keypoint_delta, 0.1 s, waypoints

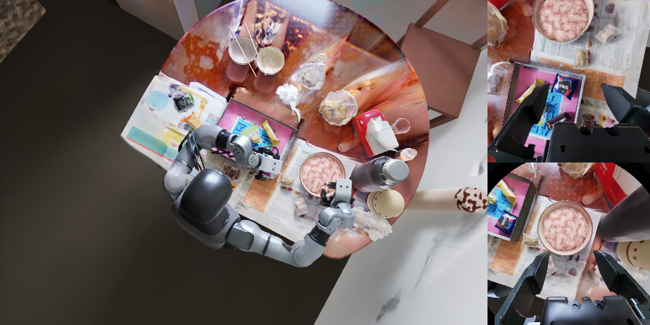R 320 1141 35, 5 87 49, 99 1 -13, 68. L 95 1173 128, 52 85 -9, -28 7 -96, 80. Camera 1320, 0 99 12, 100 0 0

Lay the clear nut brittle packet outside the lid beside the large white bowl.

R500500499505501498496501501 L499496498498502496502500505
